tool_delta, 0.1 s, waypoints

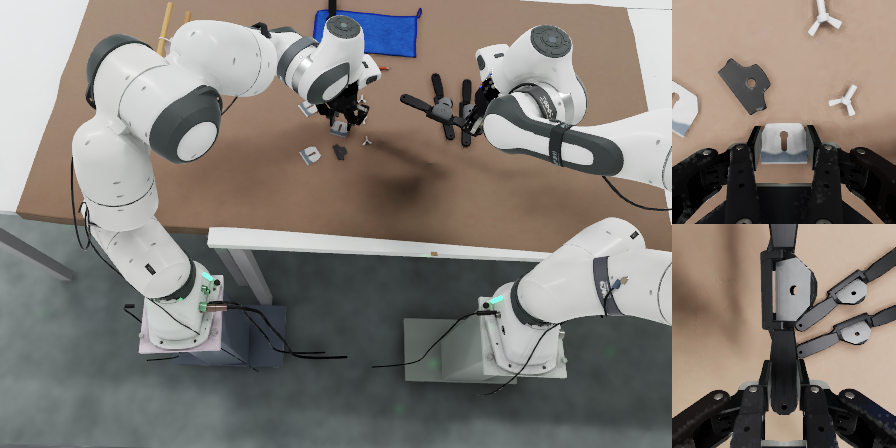R 317 975 646, -13 98 17, 47 -9 88, 24. L 22 1103 729, 0 100 0, 95 0 -32, 44. Camera 1114, 1 93 37, 100 -1 0

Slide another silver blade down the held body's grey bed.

R507502491501504497476 L498500501500501500460
